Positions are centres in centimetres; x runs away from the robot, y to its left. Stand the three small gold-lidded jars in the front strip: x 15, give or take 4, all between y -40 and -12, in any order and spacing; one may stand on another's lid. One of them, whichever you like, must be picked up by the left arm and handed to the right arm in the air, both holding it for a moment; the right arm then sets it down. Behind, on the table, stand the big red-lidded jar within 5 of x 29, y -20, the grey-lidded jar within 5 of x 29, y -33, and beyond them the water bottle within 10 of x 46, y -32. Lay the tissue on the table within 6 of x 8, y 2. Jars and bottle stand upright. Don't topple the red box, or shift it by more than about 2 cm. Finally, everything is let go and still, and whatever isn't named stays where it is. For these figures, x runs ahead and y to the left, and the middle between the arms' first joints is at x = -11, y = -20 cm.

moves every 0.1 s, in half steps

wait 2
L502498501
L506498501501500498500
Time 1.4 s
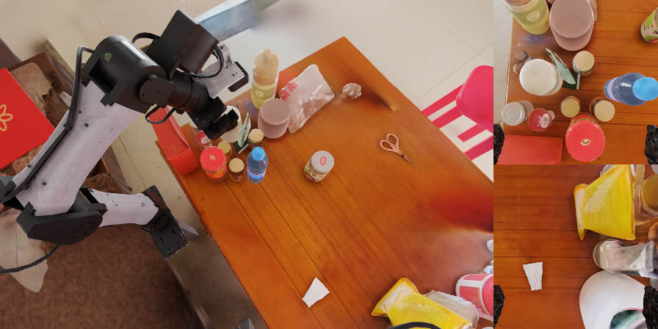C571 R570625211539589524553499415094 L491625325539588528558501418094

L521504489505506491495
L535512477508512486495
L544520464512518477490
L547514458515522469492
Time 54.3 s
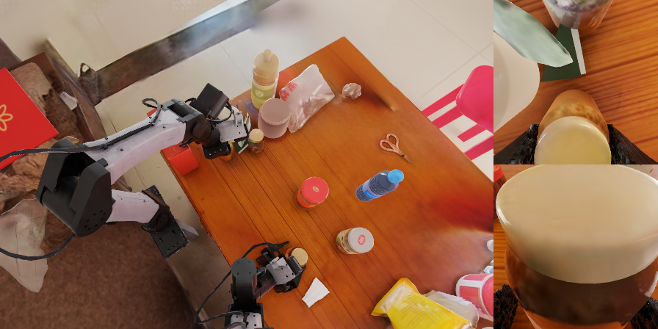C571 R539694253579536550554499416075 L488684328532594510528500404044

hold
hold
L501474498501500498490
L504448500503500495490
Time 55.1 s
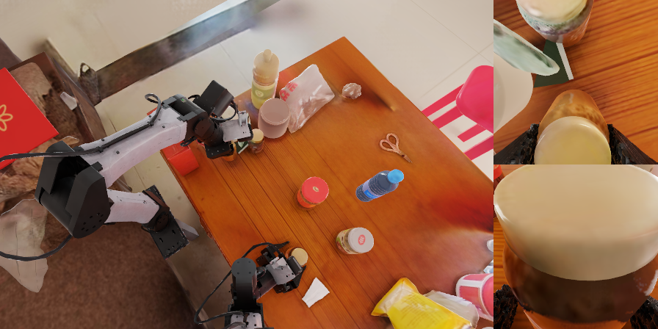C571 R539695252579536550554498416075 L491679325532594507523500403044

L526444439507512493490
L526450439507512493490
L528456440506512494490
L530462441506512494490
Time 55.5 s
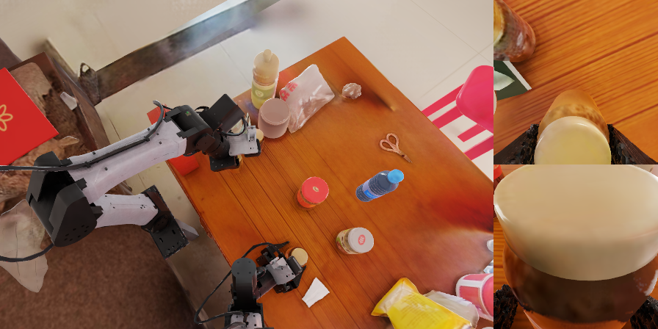C571 R539695252579536550554498416075 L496675313534594503512499401044

L531466442506512494490
L535466444507514493490
R502476497498500499500 L537466448507514493490
R501452494496500500500 L541466450506514490490
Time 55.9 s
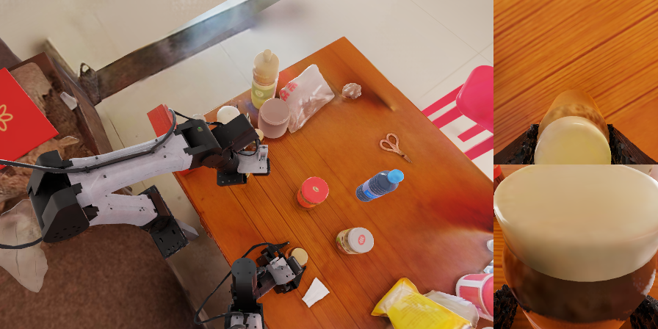C571 R539693252579536550554498416075 L502675302533594499500498400044

R500424496 L541468457506512490490
R499416497493500500500 L541468464506510490490
R499428497487500499500 L542470474507508488490
R496432495477494511500 L547476470506510490490
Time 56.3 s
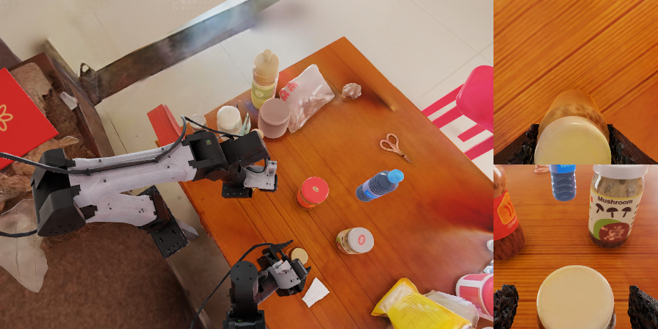C571 R539678252579535551554502416075 L506674294532595495491498400044

R492432486466488524500 L553480464506514490490
R493454484469488523500 L548476476506510487490
R495476466467488527500 L554474474507510485490
R493506446458488530500 L558472470506512483490
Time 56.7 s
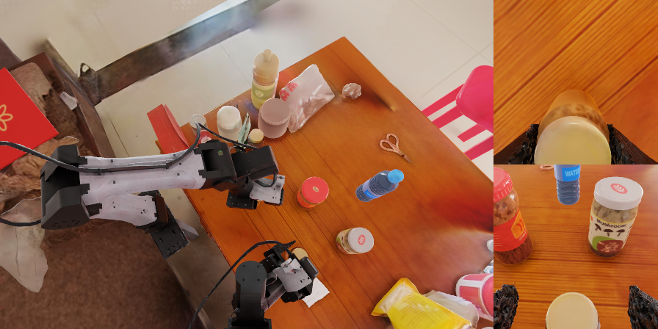C571 R539669250572547550558499418075 L509676287529595492482497402044

R496506434458488537500 L569474458506516483490
R494492433465486542500 L571476450503518483490
R494506430465484544500 L571476450503516483490
R492522429463480545500 L571476450503514483490
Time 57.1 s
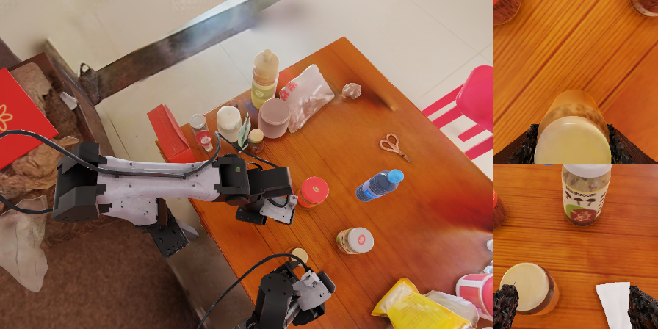C571 R542668239561568542558497419075 L515677278527596488469497405044

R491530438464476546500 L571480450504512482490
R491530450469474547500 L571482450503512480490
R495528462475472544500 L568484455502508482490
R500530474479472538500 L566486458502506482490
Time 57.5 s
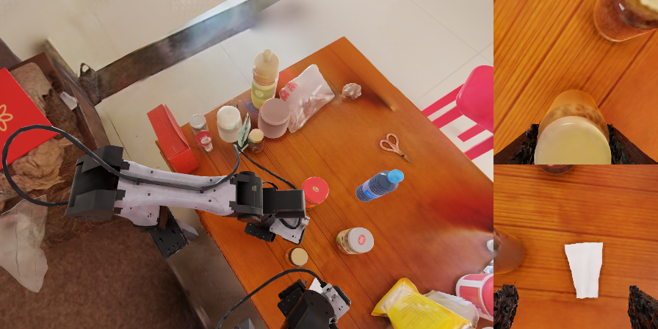C571 R544675227543585530561497421075 L521680268526596486461497408044

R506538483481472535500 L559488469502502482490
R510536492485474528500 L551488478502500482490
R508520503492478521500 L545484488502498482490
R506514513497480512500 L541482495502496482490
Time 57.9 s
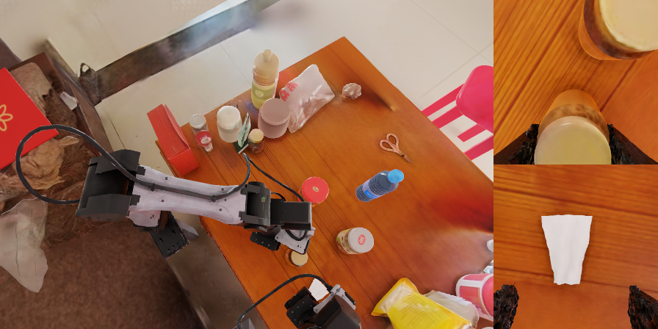C571 R546683222527594522567498425075 L524683264525596485458497409044

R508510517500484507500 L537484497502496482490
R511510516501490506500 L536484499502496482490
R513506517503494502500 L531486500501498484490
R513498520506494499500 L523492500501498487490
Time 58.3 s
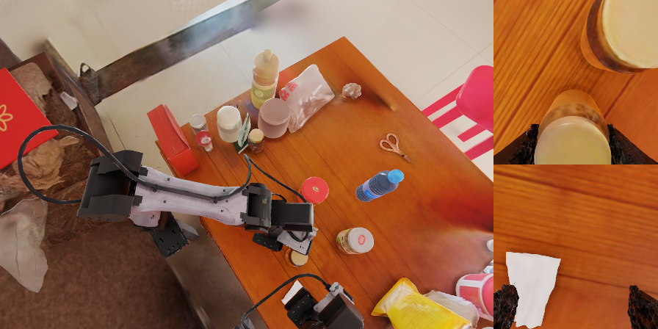C571 R545686221522596519569498428075 L526683264528595485458498409044

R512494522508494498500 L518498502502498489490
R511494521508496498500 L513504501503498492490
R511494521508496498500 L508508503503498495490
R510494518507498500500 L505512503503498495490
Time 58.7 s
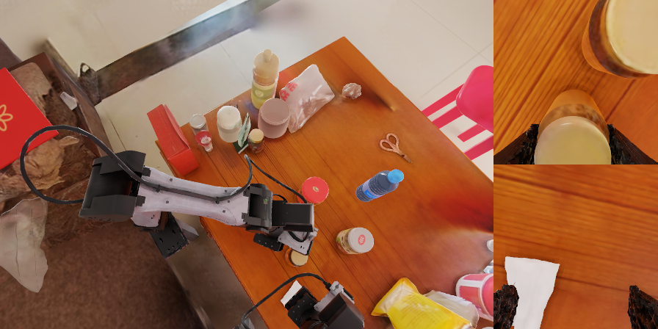C571 R546686222523595520570498429075 L526684264528595485458498409044

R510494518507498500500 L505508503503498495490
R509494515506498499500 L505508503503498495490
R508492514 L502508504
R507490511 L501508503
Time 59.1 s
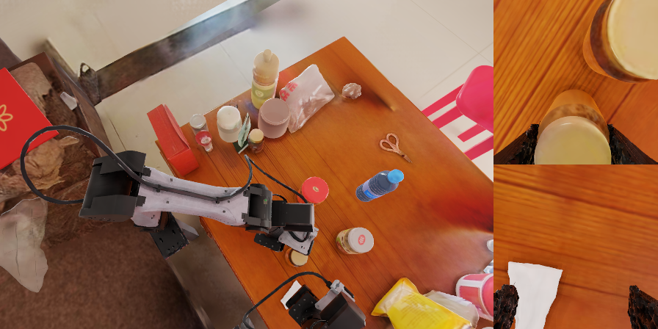C571 R546687223522595522570500429075 L527684264529595485458498409044

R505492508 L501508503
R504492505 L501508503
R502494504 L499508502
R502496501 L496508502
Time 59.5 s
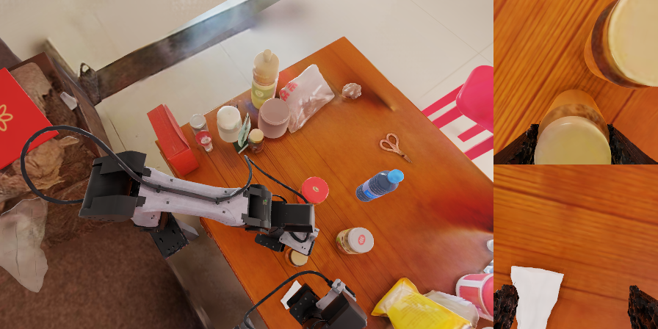C571 R547686224523595523571500429075 L528684264531594485458499409044

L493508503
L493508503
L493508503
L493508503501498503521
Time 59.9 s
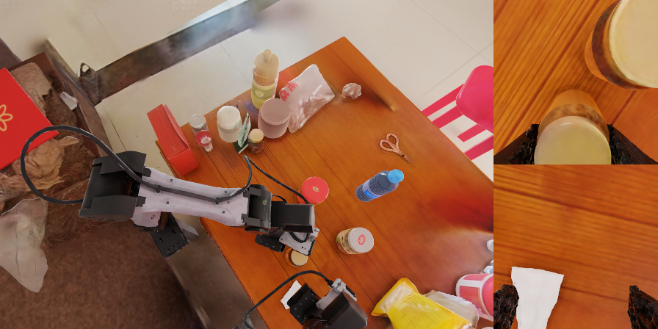C571 R547686224523595523571500429075 L528684264531594485459499409045

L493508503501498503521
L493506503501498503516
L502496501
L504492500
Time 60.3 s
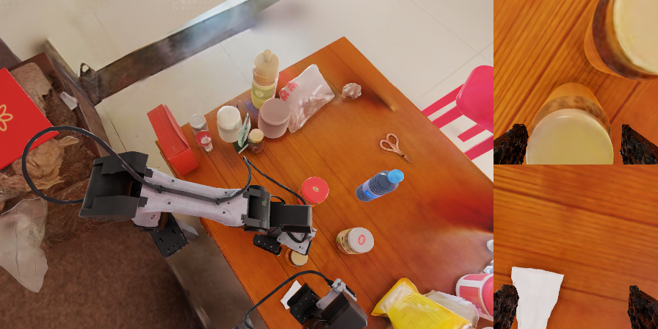C571 R547686224523595523571500429075 L526686264529595486459499409063

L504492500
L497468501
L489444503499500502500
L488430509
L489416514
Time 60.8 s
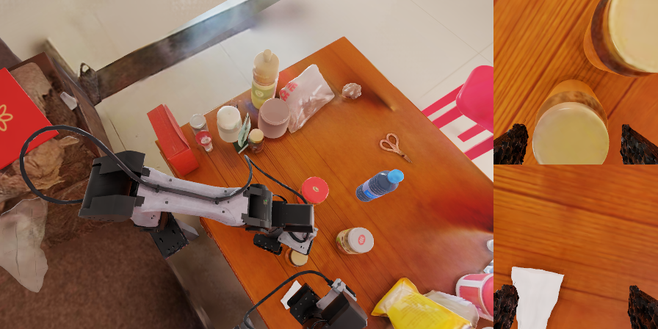C571 R547686224523595523571500429075 L526682264528595486459499409063

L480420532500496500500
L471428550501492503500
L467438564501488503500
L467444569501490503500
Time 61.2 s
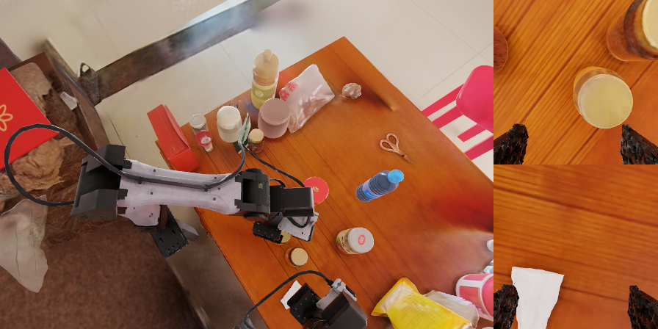C571 R547686224523595523571500429075 L525675272528595489466499406063

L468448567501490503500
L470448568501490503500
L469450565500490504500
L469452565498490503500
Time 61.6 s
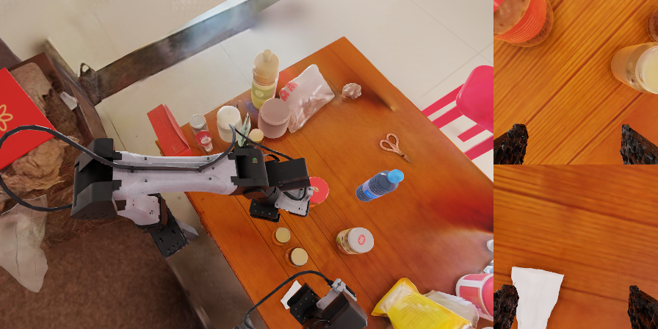C571 R547686224523595523571500429075 L522672284527596493476499403063

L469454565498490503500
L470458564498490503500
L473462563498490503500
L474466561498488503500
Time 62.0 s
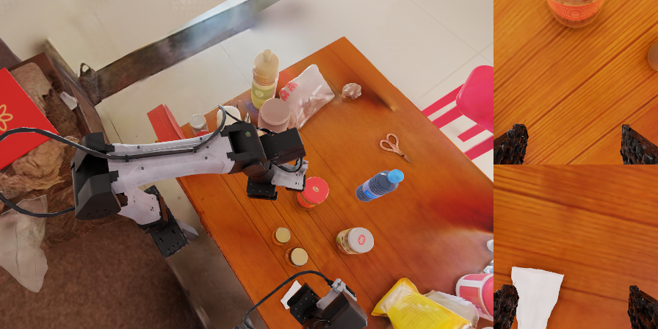C571 R547686224523595523571500429075 L519668297526596497487500401063

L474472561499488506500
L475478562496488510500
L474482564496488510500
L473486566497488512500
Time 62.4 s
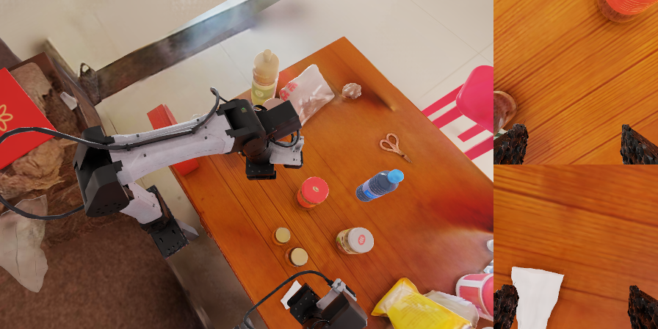C571 R547686224523595523571500429075 L517666308525597500498500400063

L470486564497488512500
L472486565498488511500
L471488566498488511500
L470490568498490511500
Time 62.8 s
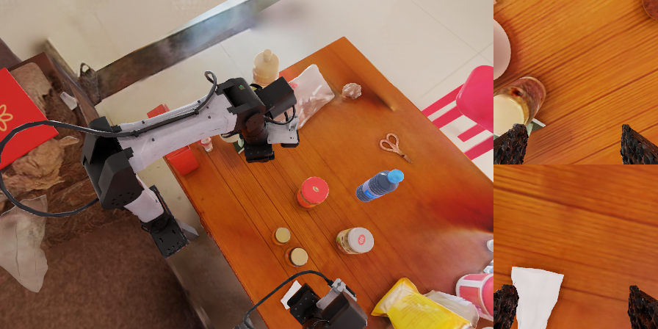C571 R547686224523595523571500429075 L515665320522598502508500400063

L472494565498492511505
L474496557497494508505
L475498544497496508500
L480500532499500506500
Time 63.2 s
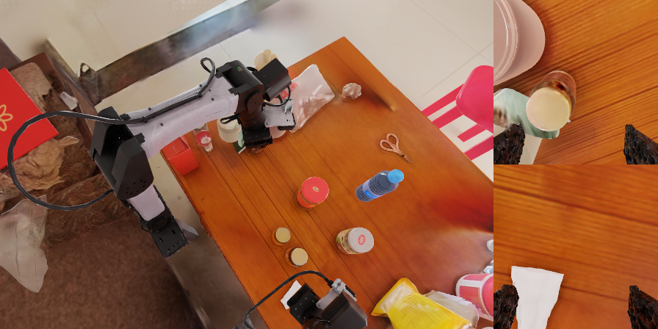C571 R547686224523595523571500429075 L513666329520598503514500401067

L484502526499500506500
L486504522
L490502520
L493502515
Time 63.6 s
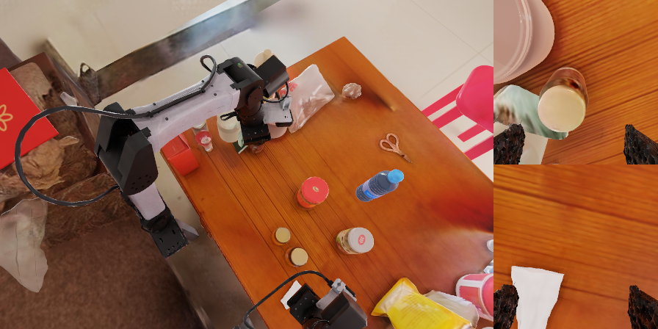C571 R547686224523595523571500429075 L512668332518598503516500401067

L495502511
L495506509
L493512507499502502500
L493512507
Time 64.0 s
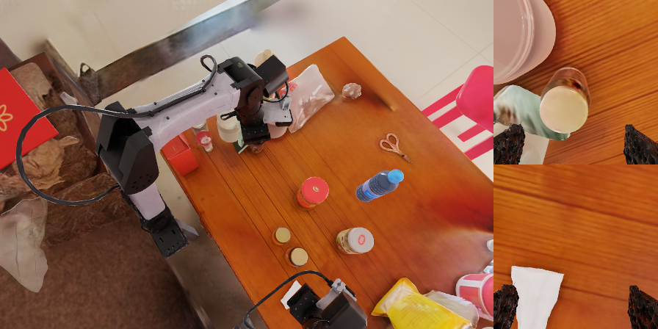C571 R547686224523595523571500429075 L512668333518598503516500401067

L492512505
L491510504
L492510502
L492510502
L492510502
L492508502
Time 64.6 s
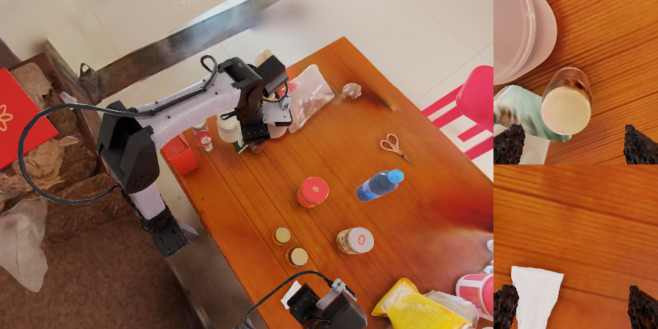C571 R547686224523595523571500429075 L511669333517598502516500401067

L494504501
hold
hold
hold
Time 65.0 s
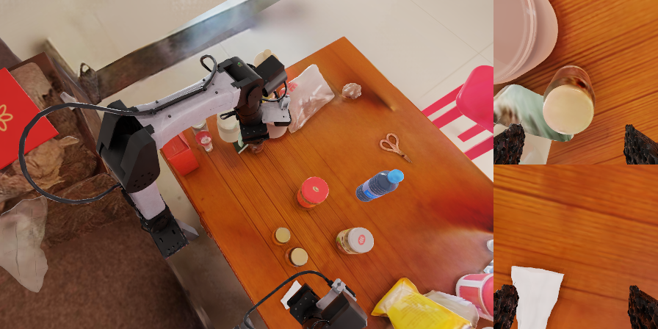C571 R547686224523595523571500429075 L511670333517599502515500401067

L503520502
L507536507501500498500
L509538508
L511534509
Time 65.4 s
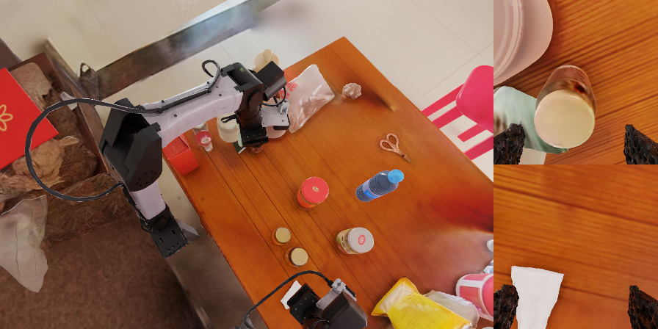C571 R547686224523595523571500429075 L510675333515599501515498401067

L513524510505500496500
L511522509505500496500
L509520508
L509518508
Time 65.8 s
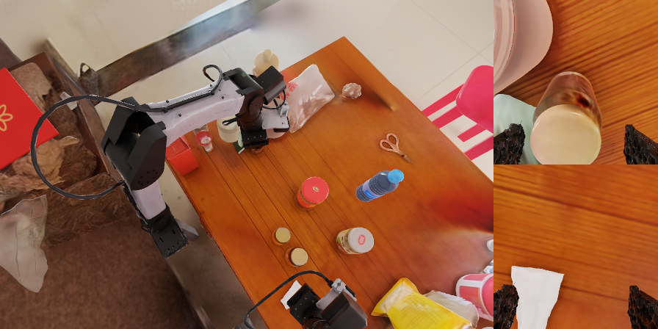C571 R547686224523595523571500429075 L511679334516599501515499401067

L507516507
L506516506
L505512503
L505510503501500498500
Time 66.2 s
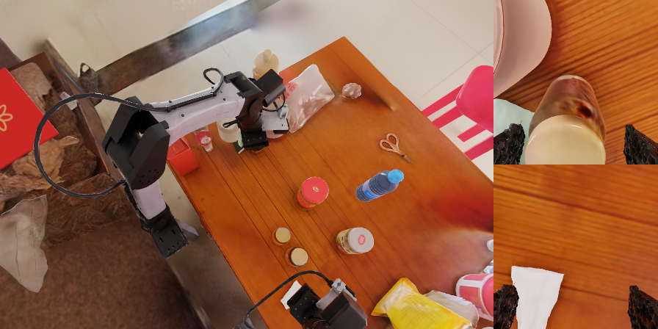C571 R547686224523595523571500429075 L511681334516599502514499401067

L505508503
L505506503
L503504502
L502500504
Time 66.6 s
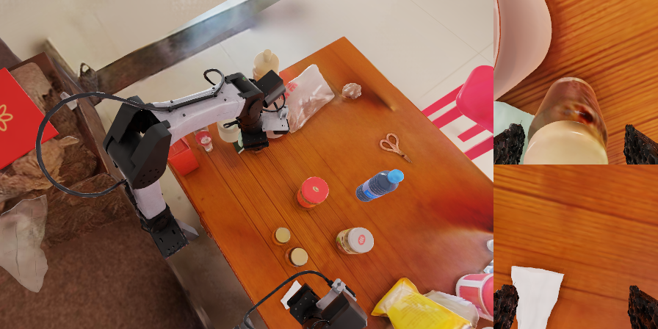C571 R547686224523595523571500429075 L511682334516599502514499401067

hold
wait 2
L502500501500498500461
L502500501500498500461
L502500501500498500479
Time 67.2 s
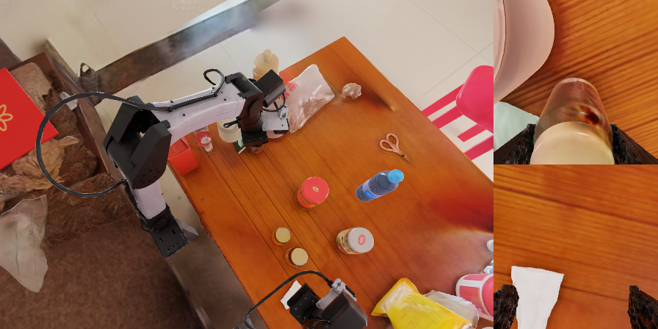C571 R547686224523595523571500429075 L511682334516599502514500401048

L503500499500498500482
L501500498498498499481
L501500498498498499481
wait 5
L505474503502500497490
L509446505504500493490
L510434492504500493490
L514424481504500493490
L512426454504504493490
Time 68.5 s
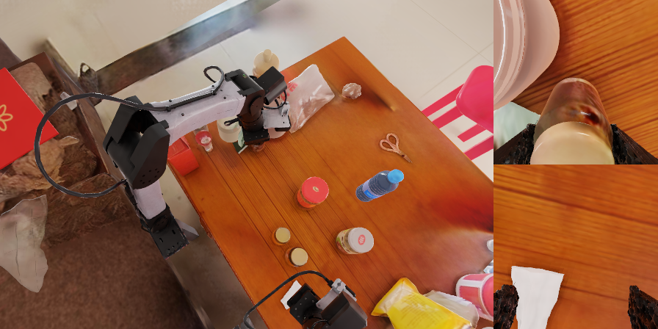C571 R547686224523595523571500429075 L512680334517599503516500401048

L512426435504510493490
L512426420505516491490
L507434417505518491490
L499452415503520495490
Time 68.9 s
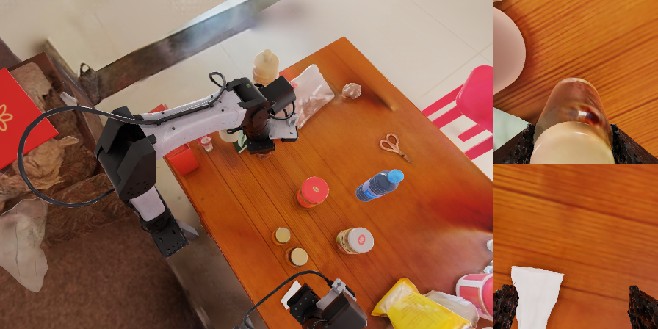C571 R547686224523595523571500429075 L516674324520598503508501400048

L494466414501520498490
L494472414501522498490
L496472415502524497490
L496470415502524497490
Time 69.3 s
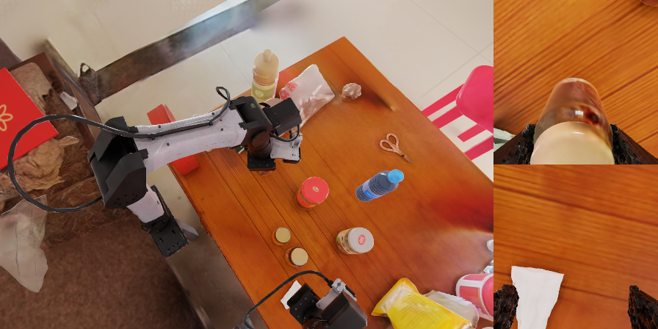C571 R547686224523595523571500429075 L517674311518598499496500400048

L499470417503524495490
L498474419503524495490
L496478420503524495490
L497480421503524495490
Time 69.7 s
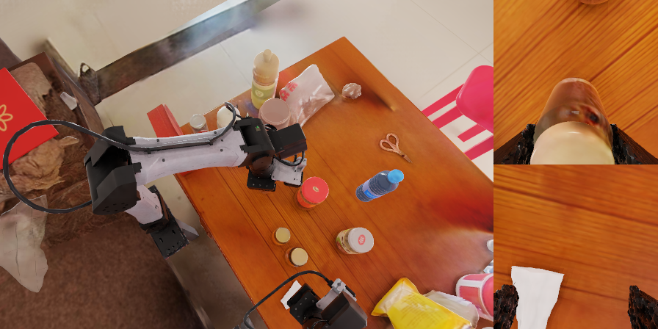C571 R547686224523595523571500429075 L518675298517599496482499402048

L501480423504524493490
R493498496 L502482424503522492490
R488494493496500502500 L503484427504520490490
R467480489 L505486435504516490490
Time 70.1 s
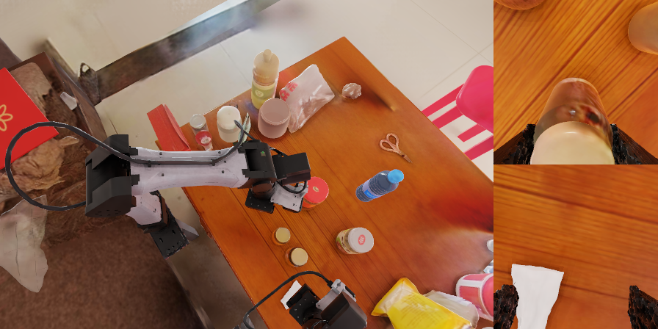C571 R546685224522595522571500429075 L517678286513599493470497405048

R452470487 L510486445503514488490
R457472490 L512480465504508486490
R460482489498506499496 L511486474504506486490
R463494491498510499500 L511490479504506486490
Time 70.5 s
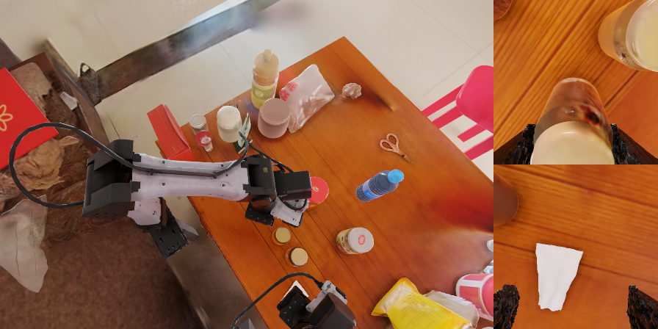C571 R539681224522595524573501432073 L517680279512599492466497406048

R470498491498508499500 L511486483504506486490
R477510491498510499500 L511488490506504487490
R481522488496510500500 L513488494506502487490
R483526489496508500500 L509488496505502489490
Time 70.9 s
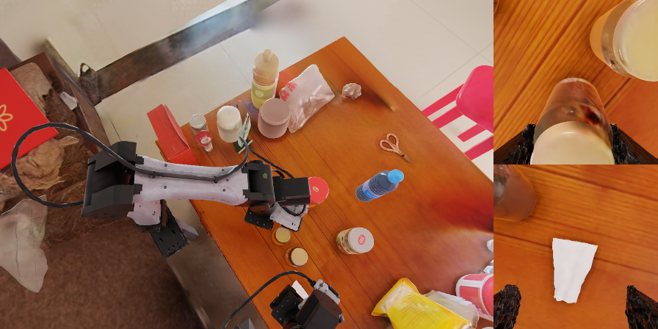C571 R536680225523594526573501431072 L517682278513599492465497407048

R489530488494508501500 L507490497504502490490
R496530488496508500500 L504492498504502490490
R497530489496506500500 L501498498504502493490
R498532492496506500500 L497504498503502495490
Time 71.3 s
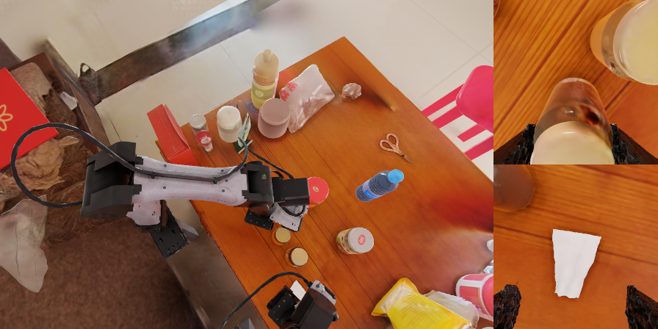C571 R534682224522595524572501430072 L517682278514599492465498406048

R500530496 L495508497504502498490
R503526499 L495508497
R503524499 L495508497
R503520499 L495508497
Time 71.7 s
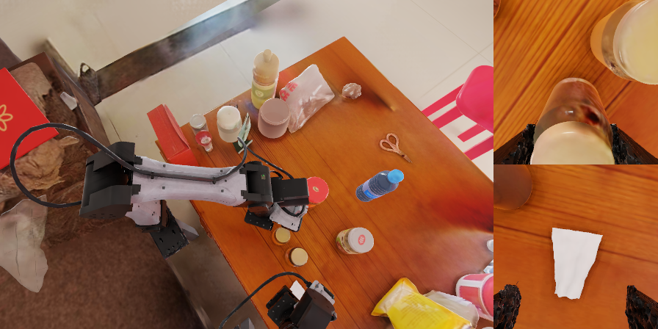C571 R534683224522595524571502430072 L517682278515599492465498406048

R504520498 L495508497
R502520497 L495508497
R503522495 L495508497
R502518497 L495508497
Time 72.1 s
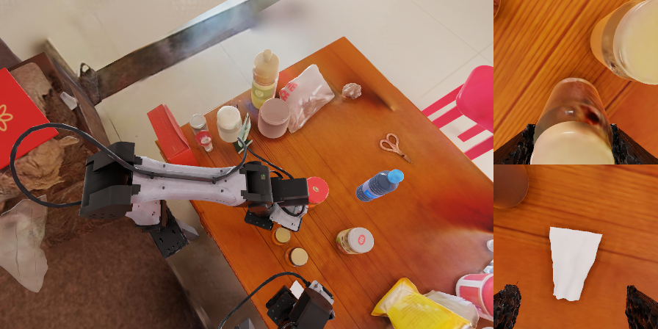C571 R534685223522595523570501429072 L517682278515599492465498406048

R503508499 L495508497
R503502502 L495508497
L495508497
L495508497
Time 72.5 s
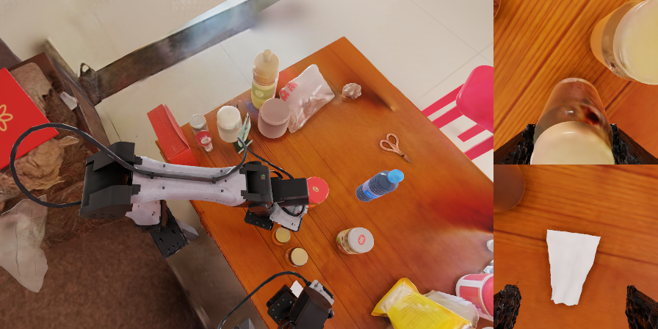C571 R535685224523595523570500428072 L517682278515599492465498406048

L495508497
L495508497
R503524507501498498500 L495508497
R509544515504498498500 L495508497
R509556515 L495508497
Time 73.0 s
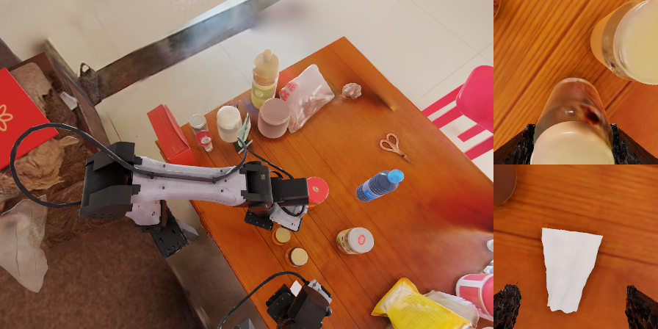C571 R534691223523595521570499428072 L517682278515599492465498406048

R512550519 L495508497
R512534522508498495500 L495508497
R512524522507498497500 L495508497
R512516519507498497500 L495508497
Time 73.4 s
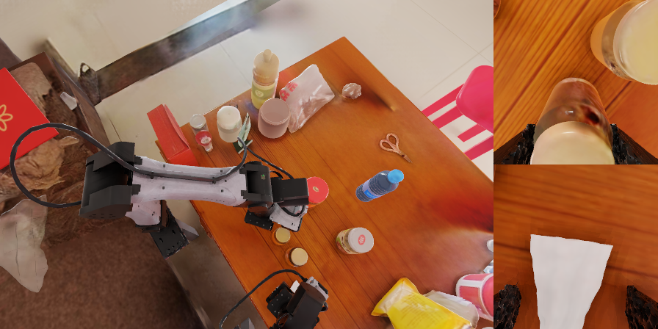C571 R536697225523595522570500428072 L517682278515599492465498406048

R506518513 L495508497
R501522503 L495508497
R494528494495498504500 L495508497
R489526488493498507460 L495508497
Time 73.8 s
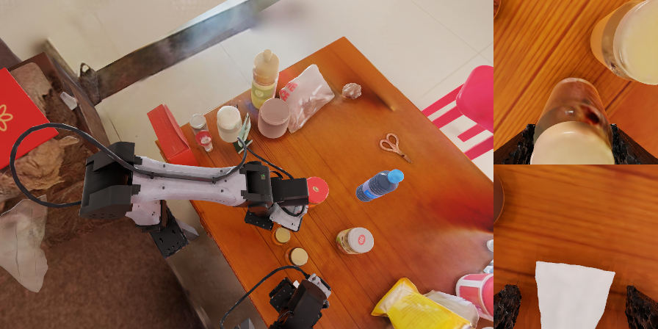C571 R538697228527593526570500428062 L517682278515599492465498406048

R486524484493498507460 L495508497
R482522480492498509460 L495508497
R481524477489498510470 L495508497
R480524478489498510470 L495508497
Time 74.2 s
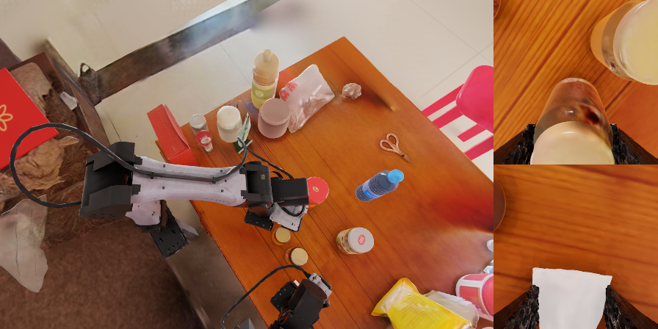C571 R538697228528592527569500428044 L517682278515599492465498406048

R479524477489498510469 L495508497
R480524478489498510490 L495508497503504499520
R481524477489498510490 L495508497503504499520
R481524477489498510490 L495508497503504499517
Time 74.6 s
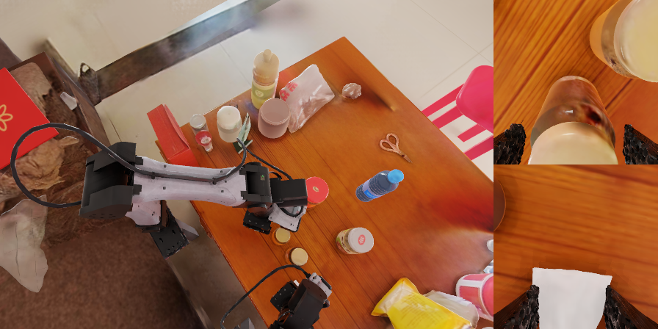C571 R538697228528592527569500428044 L517683277514599492465497406067

R480524478489498510490
R480524478489498510490 L503496499
R481524477489498510490 L502496501
R479494477488498511490 L500496500
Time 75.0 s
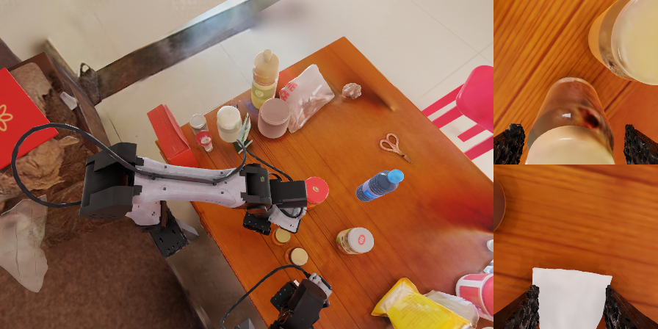C571 R538697228528592527569500428044 L517684277515599493464498407067

R479464477488496511490 L500496500
R479460480489496510490 L500496500
R479454496494494506490 L494474501502500501500
R478456512501492503490 L487454502501500503500
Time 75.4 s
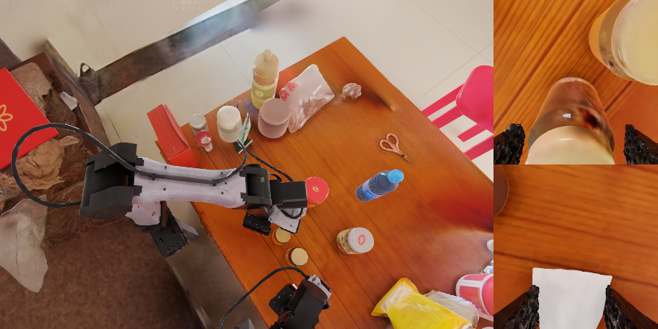C571 R536694226524594523571499429044 L517684277514599493464499407067

R464456527501488503490 L490432508500498500500
R457454539502488501490 L494412513500494496500
R456456544503488499490 L497400528499486490500
R460464539503492499490 L492398540499480490500
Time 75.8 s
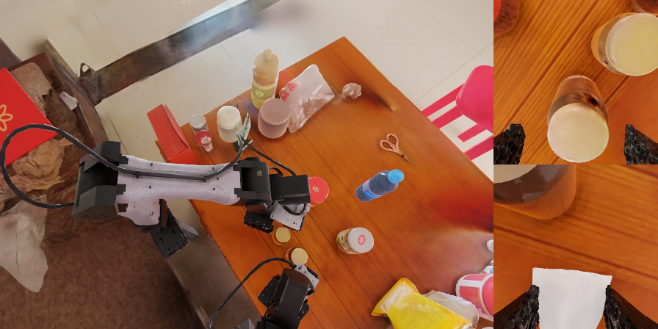C571 R529690233522594527577500437044 L518674279519598494466501406067

R468474529499496502490 L488408546498476492500
R468478529497494501490 L489410548497472489500
R467476534499494502490 L489410548497468486500
R470476533500492500490 L491416544497470486500
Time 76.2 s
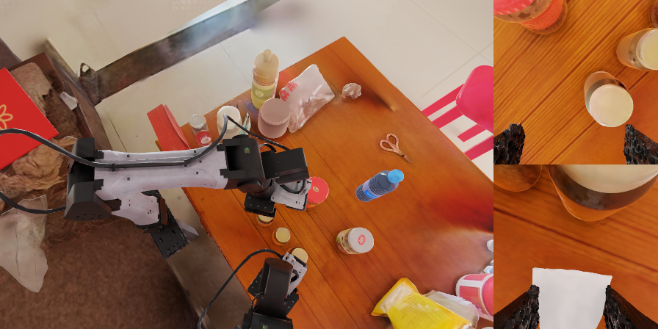C571 R523688238520594528581500441044 L519662287526596497478503403067

R469476535500492500490 L492412547496466483500
R467476538500490500490 L494410548497464482500
R471476536500490500490 L493420542496468483500
R471476539500490500490 L493416545495466481500
